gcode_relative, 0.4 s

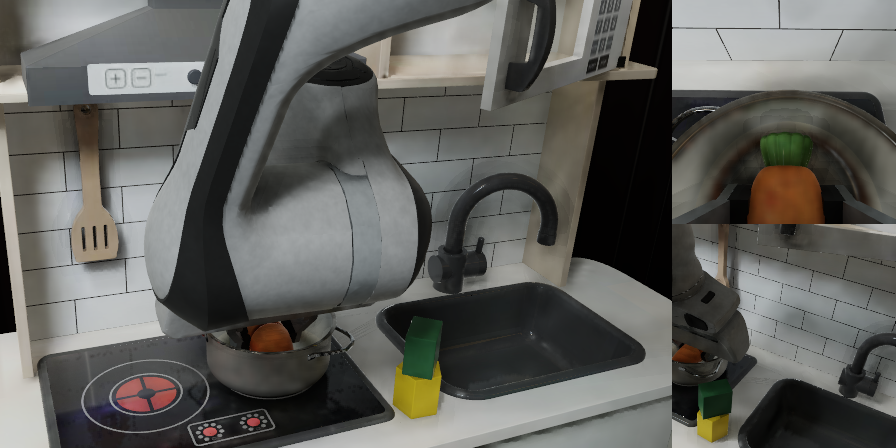R 459 134 95, 34 0 -94, 0 -100 0, 34. Camera -112 347 460, 83 -40 -38, -41 -91 6

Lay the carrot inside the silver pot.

G91 G1 X0.3 Y-0.8 Z-0.2 A0.0 B0.0 C0.0 S47.6
